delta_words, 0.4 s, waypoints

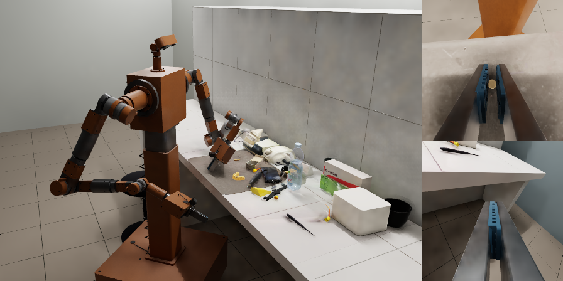R -29 804 1308, 87 37 -33, -24 -29 -93, 0. L -2 830 1845, -53 83 -18, -33 0 94, 7. Camera 849, 0 34 94, 100 0 0

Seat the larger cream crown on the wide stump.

L right 1 up 49 away 1 tipnear 1 close 6
